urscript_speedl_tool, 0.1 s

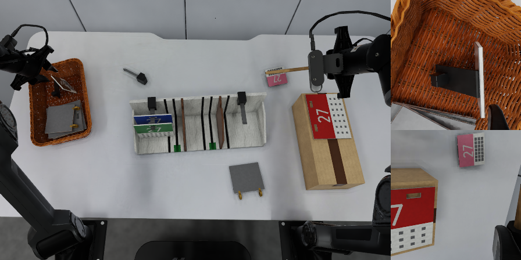R 334 591 409, -5 87 49, -12 -50 86, 16. L -450 742 482, 16 93 33, 69 -35 64, 34. Camera 877, 1 93 37, 100 -1 0

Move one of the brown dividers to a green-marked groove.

speedl(in_tool([0.000, 0.000, 0.000, 0.00, 0.00, 0.00]), a=5) # right
rq_move(255) # right
speedl(in_tool([-0.129, 0.064, -0.017, 0.18, -0.11, 0.21]), a=5) # left
rq_move(164) # left
